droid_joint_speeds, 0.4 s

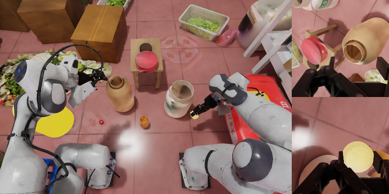R joints 6 -24 -27 -157 15 108 -49, 265 -296 196, -27 51 -81, -32 75 58, 52. L joints -2 -64 5 -152 -23 112 -24, 322 226 462, 39 -43 -81, -35 75 -56, 74. Camera -83 -12 1107, 46 2 -89, 1 -100 -2

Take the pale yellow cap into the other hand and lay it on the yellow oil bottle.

[0.09, -0.04, -0.12, 0.14, 0.21, -0.37, -0.18, 0.86, -0.04, 0.01, -0.04, 0.04, -0.29, -0.06, -0.33, 0.18]
